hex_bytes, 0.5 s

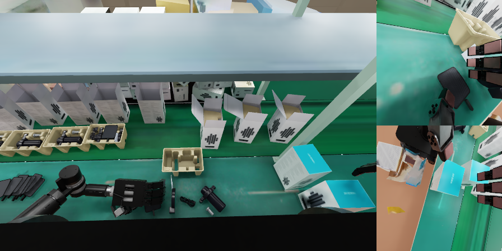R 685 594 139, -86 46 24, 45 44 78, 100, tips -34 87 164, 25 194 214, 20 220 190, 21 239 159. L -204 878 218, 43 72 -54, -74 -5 -67, 84, tips -28 -96 159, 2 -182 188, -8 -206 164, -9 -225 135. Base. Camera 918, 1 79 61, 100 -1 0

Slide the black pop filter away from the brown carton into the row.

80080080080080080025F800800800800800800800800800800800800958A6D4C285B86F87343080080080084B79E84985D7A583B87279A83A8008007FD
